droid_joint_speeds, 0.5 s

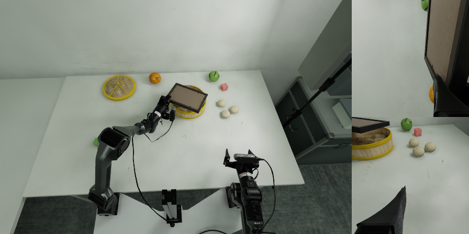R joints -5 2 2 0 23 -1, 171 -317 123, 92 -9 -37, -10 -100 1, 100. L joints -31 121 -68 -5 -42 95, 502 5 132, 87 -46 -14, -12 8 -99, 15. Camera -133 -7 957, 53 -2 -85, -5 -100 0

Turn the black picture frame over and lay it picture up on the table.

[0.00, 0.00, 0.00, 0.00, 0.00, 0.00, 0.00, 0.00, 0.00, 0.00, 0.00, 0.00, 0.01, 1.00]
